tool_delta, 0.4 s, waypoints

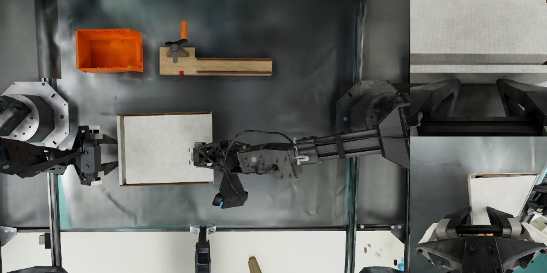R 13 804 -67, -41 91 -1, -91 -41 -4, 44. L -234 833 -73, 65 76 1, 3 -1 -100, 44. Camera 864, 1 100 -3, 100 -1 0

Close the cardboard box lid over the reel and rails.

R497508506500500501501 L500500500500500500501
